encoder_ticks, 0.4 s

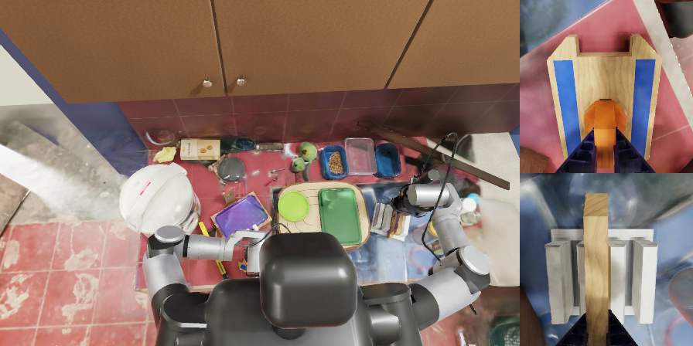R joints -29 -64 28 -65 -69 65 -70, 364 -509 65, 17 -7 -98, -36 -93 0, 14. L joints -54 33 -83 -112 43 84 113, 206 60 39, 1 0 -100, -87 49 -1, 14. Camera 8 49 1307, 41 -2 -91, -5 -100 -1
1723,1317,2371,1305,1261,2784,1248,14,1433,2423,1106,769,2540,3001,3336,14

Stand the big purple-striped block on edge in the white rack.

1716,1341,2379,1344,1268,2765,1228,32,1443,2416,1108,778,2532,3002,3312,0
